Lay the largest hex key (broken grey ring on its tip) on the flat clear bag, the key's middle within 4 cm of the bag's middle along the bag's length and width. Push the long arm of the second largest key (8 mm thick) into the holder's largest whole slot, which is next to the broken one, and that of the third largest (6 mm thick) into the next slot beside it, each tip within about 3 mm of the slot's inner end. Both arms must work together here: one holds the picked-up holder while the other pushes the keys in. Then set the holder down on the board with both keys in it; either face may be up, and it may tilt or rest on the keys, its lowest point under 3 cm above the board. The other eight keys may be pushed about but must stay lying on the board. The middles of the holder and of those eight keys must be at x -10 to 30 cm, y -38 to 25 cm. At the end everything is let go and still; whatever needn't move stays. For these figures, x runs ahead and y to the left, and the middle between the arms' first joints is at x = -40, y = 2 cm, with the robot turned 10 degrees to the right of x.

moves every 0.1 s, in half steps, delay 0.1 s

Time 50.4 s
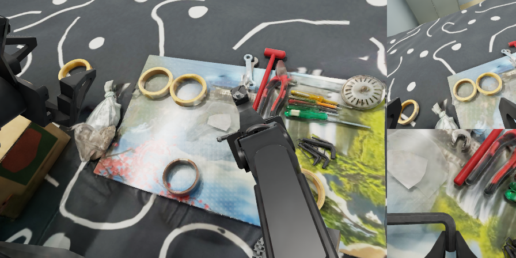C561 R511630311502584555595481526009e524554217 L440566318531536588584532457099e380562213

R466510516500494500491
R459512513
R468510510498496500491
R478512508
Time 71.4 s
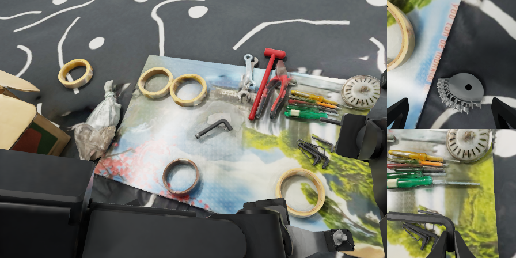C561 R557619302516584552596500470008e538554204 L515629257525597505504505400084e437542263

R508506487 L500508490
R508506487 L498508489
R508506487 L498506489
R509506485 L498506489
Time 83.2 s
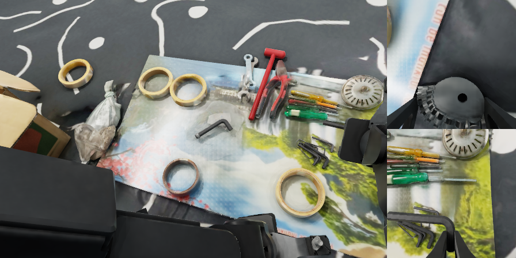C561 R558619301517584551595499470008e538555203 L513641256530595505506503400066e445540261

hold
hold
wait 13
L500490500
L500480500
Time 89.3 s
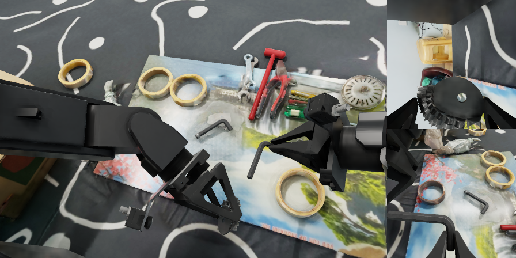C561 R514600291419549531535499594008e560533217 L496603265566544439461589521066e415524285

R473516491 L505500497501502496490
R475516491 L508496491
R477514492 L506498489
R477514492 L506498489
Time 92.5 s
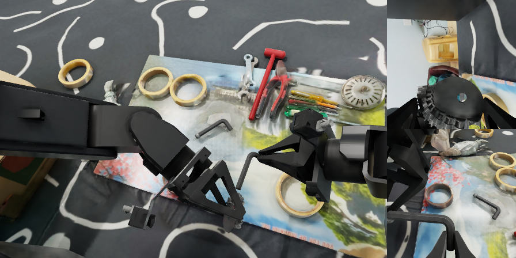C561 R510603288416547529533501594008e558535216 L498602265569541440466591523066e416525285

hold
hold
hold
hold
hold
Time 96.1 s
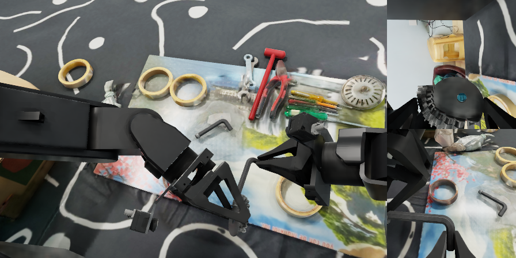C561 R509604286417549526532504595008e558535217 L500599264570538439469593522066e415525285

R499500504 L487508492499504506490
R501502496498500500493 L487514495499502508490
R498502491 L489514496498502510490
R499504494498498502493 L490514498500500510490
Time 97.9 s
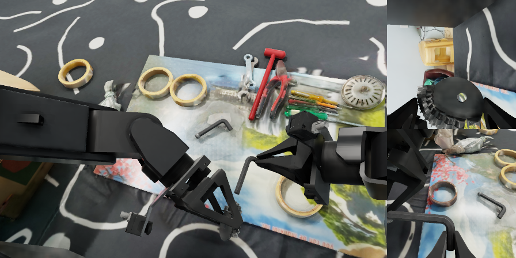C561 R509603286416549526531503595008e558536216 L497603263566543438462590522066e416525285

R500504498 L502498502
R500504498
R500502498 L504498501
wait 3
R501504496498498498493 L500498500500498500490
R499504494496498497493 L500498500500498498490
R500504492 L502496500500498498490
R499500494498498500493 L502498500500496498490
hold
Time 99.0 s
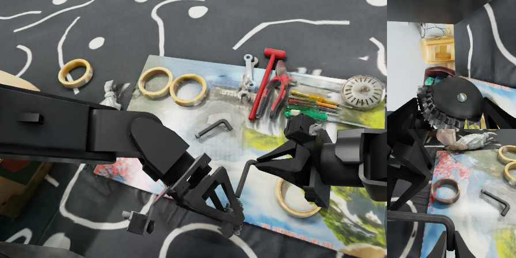C561 R509604285417550524530505595008e558535216 L497603264568543440463590522066e416525285

hold
hold
hold
hold
hold
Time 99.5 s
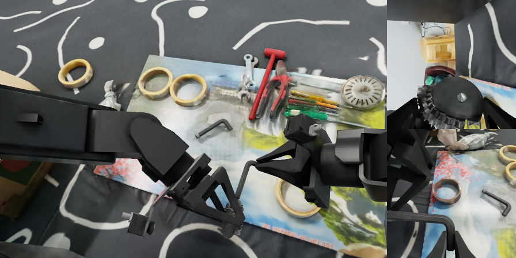C561 R509604285417550523530505595008e558535216 L497603264568542440463590522066e415525285

hold
R502502498
R502504498498500498493 L502498502
R502506498 L504496503502498498490
R501504496 L506496503
R502504498498500498493 L503494505500498498490
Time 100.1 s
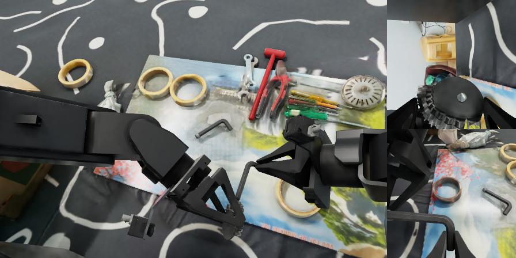C561 R509605285417551523530505595008e558535216 L498603263569542441463590521066e415525285

R504506499499500496493 L503494505
R504504499 L505492505501500496490
R504506499 L505490505501500494490
R506508499499500496493 L505494505
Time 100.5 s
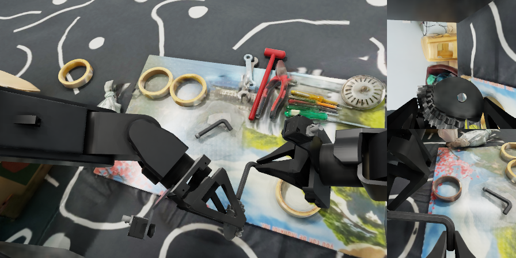C561 R509605285418552522529505595008e558535217 L498602263570541441465591521066e415525285

R505508497 L501500506
R502506498 L501500504
R502502498500500500493 L499500504
hold
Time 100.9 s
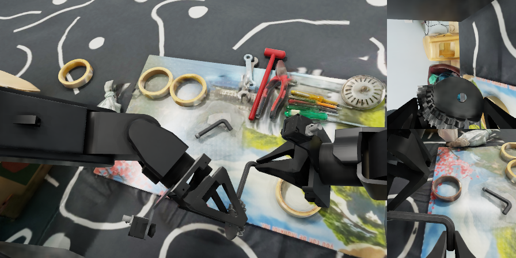C561 R509605285418553522529505596008e558535217 L498601263570540441465591521066e415525285

R502504498
R502504498
R502504498
R502504498
R502504498
R502504498
R502504498
R502504498
R502504498
R502504498
R502504498
R502504498
R503504496 L502498500
R501504494498498498493 L504498503500496498490
R499502496 L506494503498494498490
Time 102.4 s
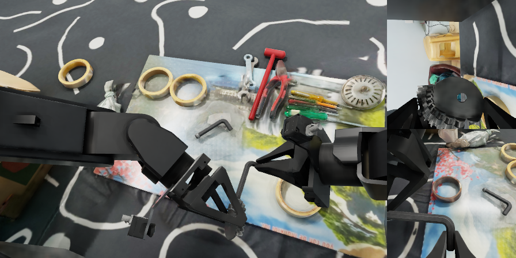C561 R509605285418552522529505596008e558535217 L498601263571540441466592521066e414525284

R499502496 L506490503496494497490
R498504491500496502493 L501492506491496502490
R496504487 L500492508484494507490
R493504482495494503493 L502490509482492509490
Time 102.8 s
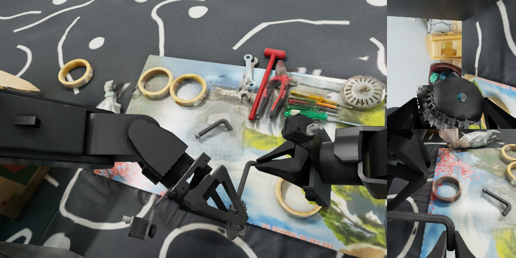C561 R509604285418552522528504596008e558535217 L499601263571538441465592516066e414526284

R488500477497492507493 L503486507478492506490
R488502475495490505493 L504488511476488508490
R486504475495492505493 L505494519477484512490
R482500468490490508493 L503490519484490507490
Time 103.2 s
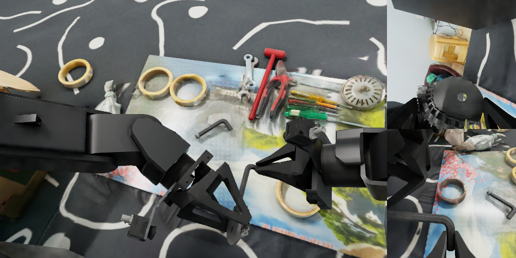C561 R508604283416550519524505597008e558534218 L499598261572531438459591497066e414526284

R477496459484488509493 L499486518489496502490
R477498459484488509493 L498490524487494506490
R477500461486490510493 L496494530486492510490
R481504472491494504493 L499504536492488511490
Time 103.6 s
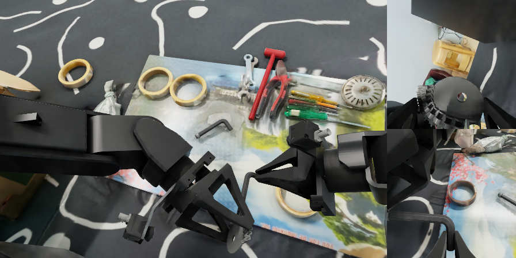C561 R508603279413548512520511597008e559533219 L499595258571524433456589485066e413527283

R485508483496496501493 L500514545500484510490
R485508485498498502493 L500516545509486508490
R487510485498498500493 L498516544513490505490
R481504480495496503493 L493510535510494502490
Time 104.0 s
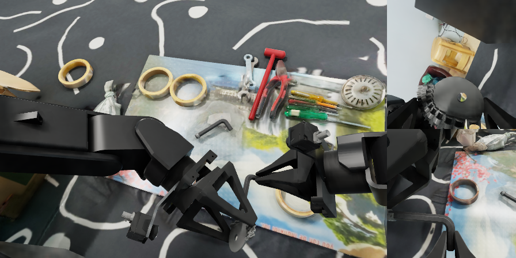C561 R508603279414549511519512597008e559533219 L500596259572524435454587481066e413527283

R480502478493496507493 L492504533504496503490
R481502484497498506493 L489506528504498503490
R485506493499500504493 L489508528507498503490
R485506495501502504493e498500500 L489510526507498503490
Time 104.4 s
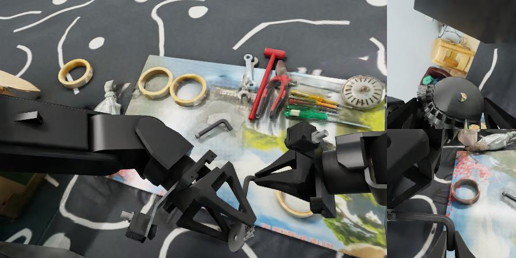C561 R507603279414549511519512598008e559533219 L500596259572524435455587482066e413527283

R488508498502502502493 L489510524509500504490
R494508499502500498493 L491510517510502502490
R497504506503502496493 L495506517508502501490
R495502503 L495506515506502503490
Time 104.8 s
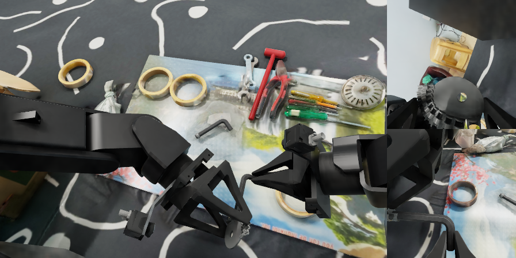C561 R506604280414549513520510597008e559533219 L499597260571526435455588486066e413527283

R494500501 L497504514
R494502499 L496504511
R494502497 L496504511
R494502497 L496504509
R494502497 L496504509
R494502497 L496504509
R494502497 L496504509
R494502497 L496506509
R493502497 L496506509
R494502497 L499504508
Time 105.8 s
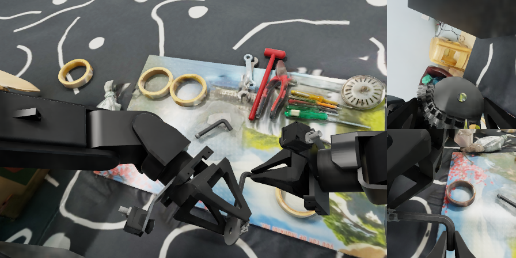C561 R506603280414549514521508598008e559533219 L499597261571527435454588487066e413526284

R494502497 L497504507
R494504497 L497504507
R496502497 L497504507
R497502495 L497504507
R499502496498500500493 L502504509504496501490
R499502496498498498493 L506504509506492499490
R494498487493496503493 L505498505505494497490
R490494478489494506493 L504490503499498496490
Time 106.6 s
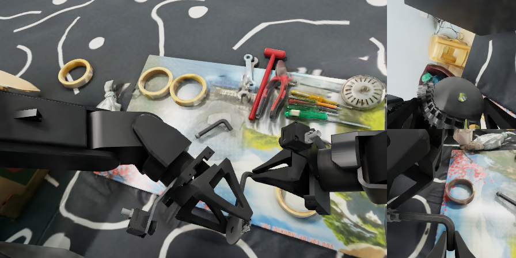C561 R507604280415551514521509597008e559533219 L499597261572528436455588489066e414526284

R487496471489492506493 L501488504492496500490
R485496471490492508493 L500492510485492503490
R488498479493494505493 L503496519489488504490
R490504486496494499493 L503508527496484509490
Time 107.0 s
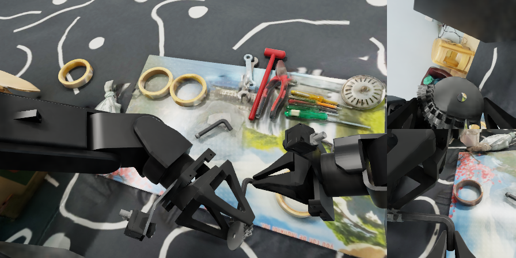C561 R507603277413549509518514597008e559532219 L500595260572524435455588483066e413526284

R492504490 L501508527503488507490
R491504492498498500493 L501506529510492500490
R490500490498498502493 L497504528506494499490
R485496483495496505493 L496498524500496498490
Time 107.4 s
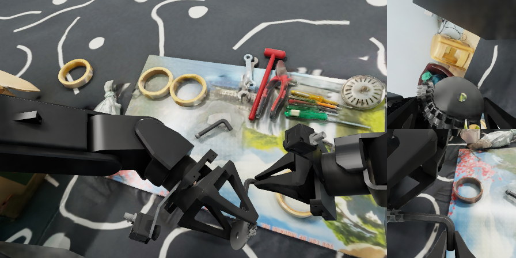C561 R507603278414550509518513597008e559532219 L501596260573526437454587482066e413527283

R486500489497498506493 L494500519502498500490
R488502498501500504493e500498502 L492504519504498501490
R490502500 L492504519
R494502501502500500493 L495502515506500499490
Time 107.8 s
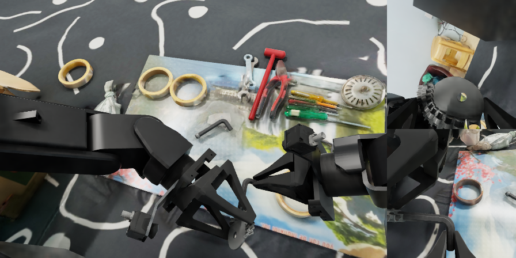C561 R507603278413549509518513597008e559532220 L500596260572525436454587482066e413527283

R499502508504502499493 L495504513506502499490
R497502507504504499493 L494504511506502499490
R497502504 L497502507
R494502499 L497500504
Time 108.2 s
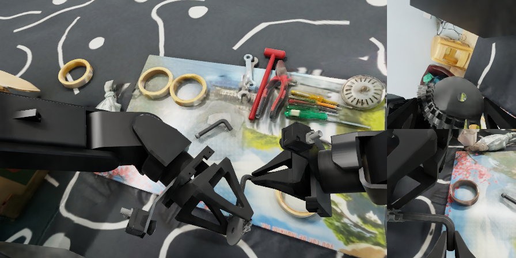C561 R506603279414550511519510598008e559532220 L499596261572526436455588486066e413526284

R494502497
R496502497
R496502497
R494502497
R494502497
R494502497
R494502497
R494502497
R496502497
hold
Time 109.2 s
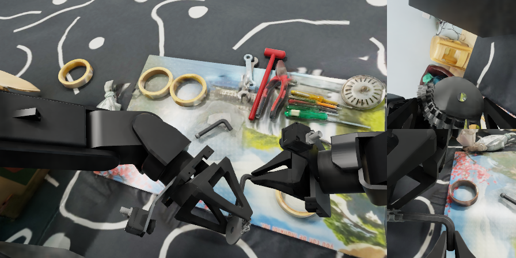C561 R506603279414550512520510598008e559532219 L499596261572527436455588486066e413526284

hold
R498502498500500500516
R498500498500500500516
R498500498500500500514
R500496502 L503500494
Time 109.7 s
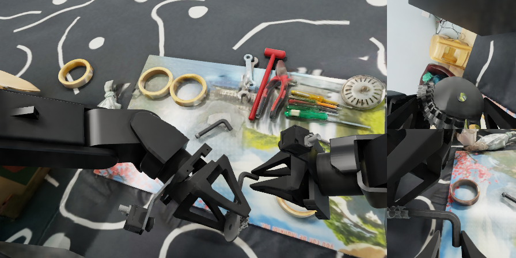C561 R506604279414550512520511597021e559532219 L499597262572527436455588487066e413526284

R499496504 L503500494
R499496504 L503500494
R499496504 L503500494
R512490502 L505500495
R522484500 L503500494
R543476500500502500500
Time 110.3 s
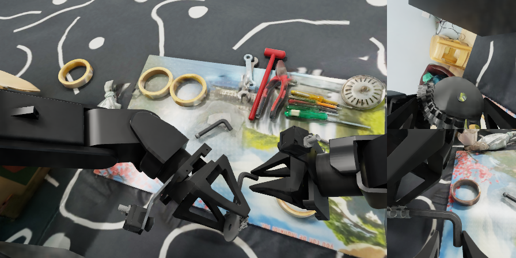C561 R506604278414549512519511598023e560532219 L499596262572527436455588487066e413526284

R561470501
R565484512495516493500
R560498526492526488500 L495506505
R540500536495534495500 L496504501
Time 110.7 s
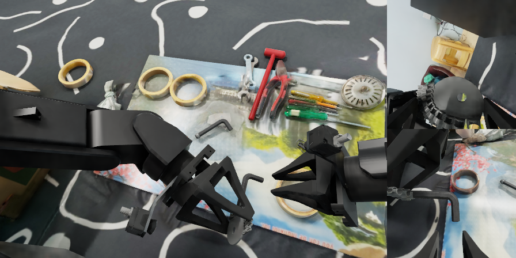C561 R514602278416553514525514596023e563531215 L500596261572526436455589487066e413526284

R534520523489536494500 L498504502
R533526518487536493500 L494508499504502501490
R536520527489536494500 L492510499510508500490
R535514531491536494500 L488516498518514499490
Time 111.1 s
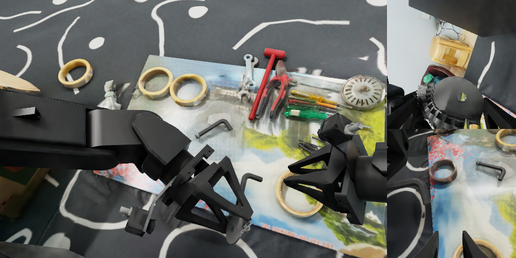C561 R521606281425559528548521585023e563535209 L499596261571528436456589489066e413526284

R531516530489536494500 L486520497525518499490
R523520527489534494495 L488520498527520497490
R519518528491534494495 L489520496527522497490
R519514530491534494500 L493520493525522497490
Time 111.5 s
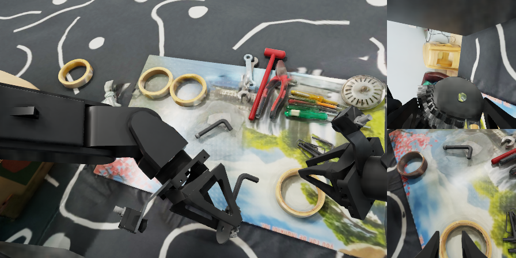C561 R529612285438568540570524567020e561540204 L495600262564538433458590510066e414524285

R519512530491532494500 L496518491525522497490
R516508534493532495500 L495516493521516498490
R516508536493532495500 L497510495514512499490
R516510532493532495500 L501504494508508500490
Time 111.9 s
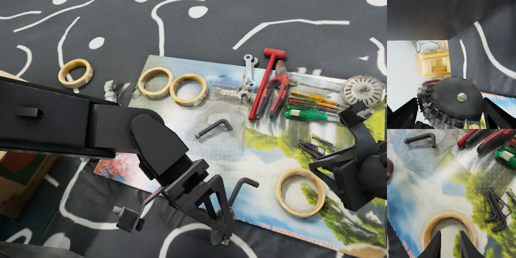C561 R535617289454576546586524545018e558544201 L493603261557547433462588530066e417523286

R518510532491532494500 L503500493
R516510532491532494500 L506498491e497508495
R516510536493532495500 L506500489e495510495
R516512532493532495495 L510494492
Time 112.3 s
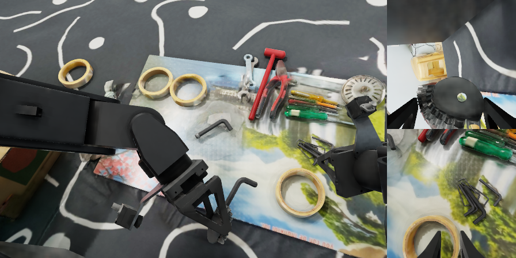C561 R541622293471583548595521521018e554547201 L493604262555551434463586535066e417522286

R519514530491534494495 L499504484
R518512522491534492500 L499506482
R513504519493534493500 L499504484
R503498517498534491500 L499504484
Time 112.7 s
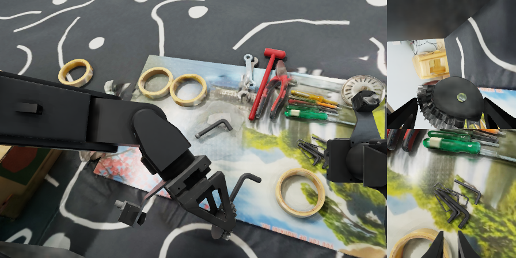C561 R546626296488588547599516495014e548549203 L494603263556550434463586535066e416522286

R495496513500534492500 L501504484
R489492514501532494500 L501504486
R495490517501532492500 L501504484
R499490518502534490500 L499504484
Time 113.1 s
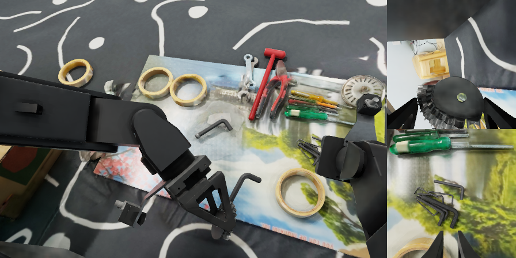C561 R547628295507589544595508469014e541553203 L494603263556550434463586535066e416522286

R497490518501534492500 L499504484
R493494513499532494500 L501504486
R498498512500532492500 L501504486
R499508514501522494500 L499504484
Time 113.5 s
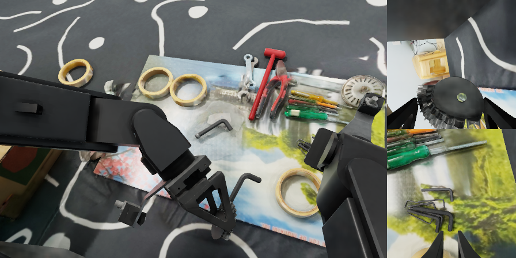C561 R548627296524589539585501447014e534555206 L494603263556550434463586535066e416522286

R497514514500510498500 L499504484
R505508515500506498500 L501504484
R507504516 L501504486
R503498517 L501504486
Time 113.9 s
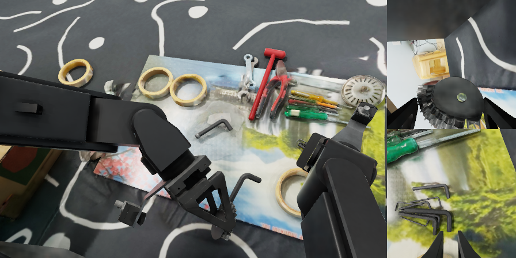C561 R547632295528589537581499441014e530556209 L494603263556550434463586535066e416522286

R499498518 L501504484
R500498520 L499504484
R498500520 L499504484
R499500518 L501504486
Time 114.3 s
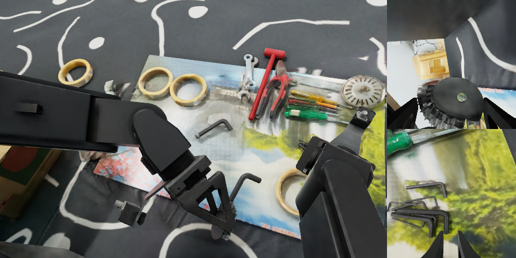C561 R548635294529589536580498440014e529555210 L494603263556550434463586535066e416522286

R499494518 L501504486
R501490518 L501504484
R500484522 L499504484
R500484522 L499504484
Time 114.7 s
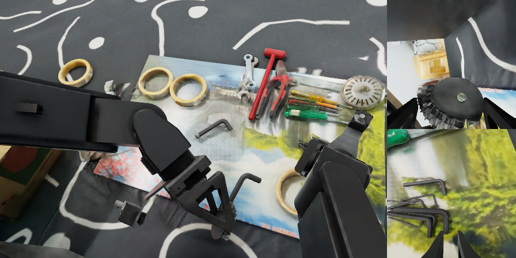C561 R547636294529589536580498440014e529555211 L494603263556550434463586535066e416522286

R500484522 L501504484
R502484523 L501504486
R502484523 L501504486
R501486518 L499504486
R499492514 L499504484
R498492512 L501504484
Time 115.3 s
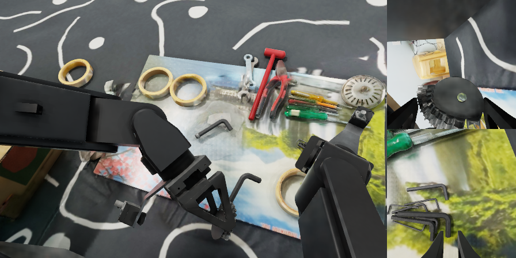C561 R547635295529588536580499440014e529555212 L494603263556550434463586535066e416522286

R498492512 L501504486
R500490512 L501504486
R500490512 L499504484
R500490512 L499504484
R500492512 L501504484
R500492512 L501504486
R500492512 L501504484
R500492512 L499504484
R500492510 L499504484
R500492510 L501504484
R500492510 L501504484
R500492510 L501504486
R500492510 L499504486
R500494510 L499504486
R501496506 L501504484
L501504484
L501504484
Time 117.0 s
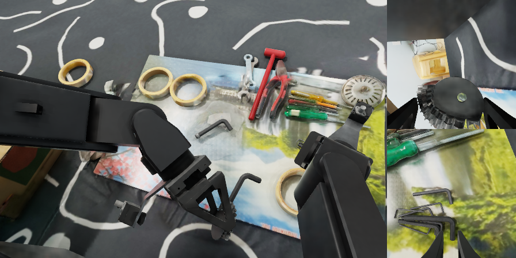C561 R547634297529588537580499440014e529554213 L494603263556550434463586535066e416522286

L499504484
L499504486
L501504484
L501504486
L501504484
L499504484
L499504484
L501504484
R500506498500502500500 L501504486
R500514498 L501504486
R498522498 L499504486
R496524499 L501504484
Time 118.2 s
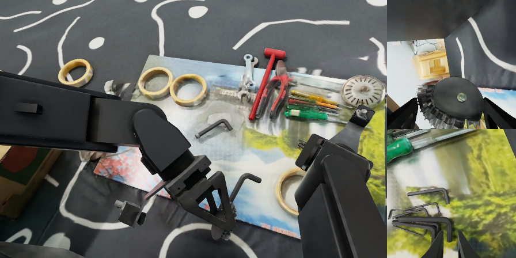C561 R548636296530588537579499439014e529554214 L494603263556550434463586535066e416522286

R498522500 L501504484
R498518498 L501504484
R498512498 L499504486
R496508499 L499504486
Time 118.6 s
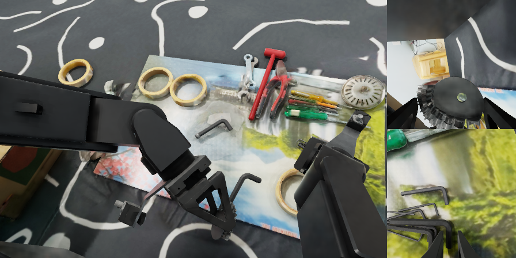C561 R548640296530588537579499439014e528552217 L494603263556550434463586535066e416522286

R496504501500502500487 L498504487
R495500503500502500487 L500502490
R495500503500500502495 L500502490
R495500503500498500495 L500504490
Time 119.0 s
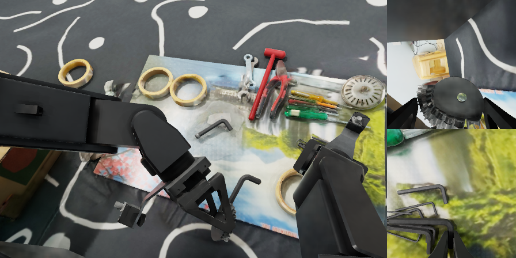C561 R548640296530588537579499438005e528552218 L494603262555550434463586534066e416522286

R497500504 L500504490
R499492504 L500502490
R499486506 L500502490
R503468507 L500502492
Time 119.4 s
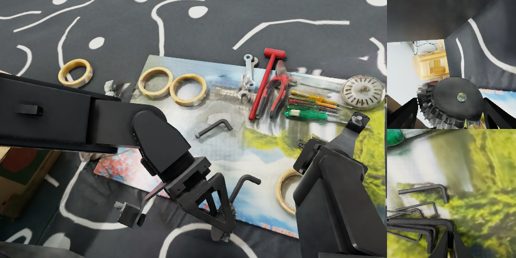C561 R548640296529589536579499438005e528552218 L494603262555550434463586534066e416522286

R507450507 L500502492
R506454503505498497496 L500504492
R514462499503498494496 L500502490
R515478497501498494496 L500502490
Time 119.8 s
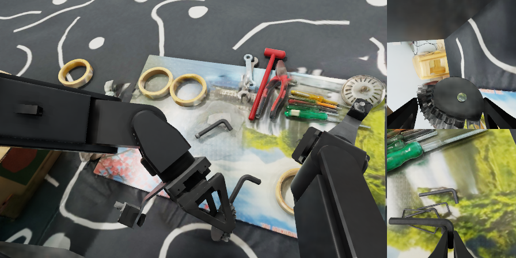C561 R546633298527589536578501438005e528554214 L494603262555550434463586534066e416522286

R511490498 L500502490
R507500493 L500502492
R508502489 L500502492
R508502491 L500504492
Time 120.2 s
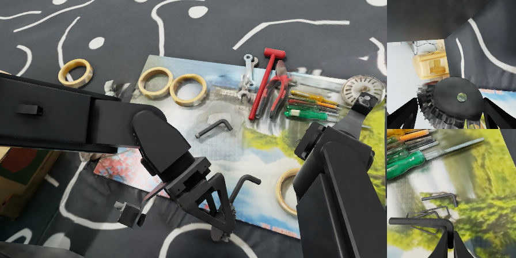C561 R547630299528589537578501438005e529554213 L494603262555550434463586534066e416522286

R508502491 L500504492
R508504489 L499502494
R508502491 L499500496
R508502489
R508502491
R508504491
R508504489
R508504489
R509496494503490496496
R509488498505484495496
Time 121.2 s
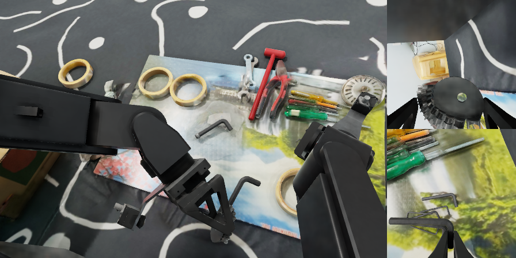C561 R547630299527588538579502438005e529554212 L494604262555550433463586534066e416523286

R514476499508476491496
R511470506510466490496
R509468508510462488496
R507470507508462489496
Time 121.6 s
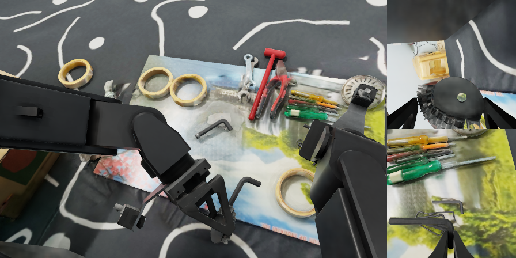C561 R547625302522585548589503454005e534555208 L494604262555550433463586534066e416523286

R503474507506462491496
R503474505506464491496
R502474502508464489496
R501470504510464490496
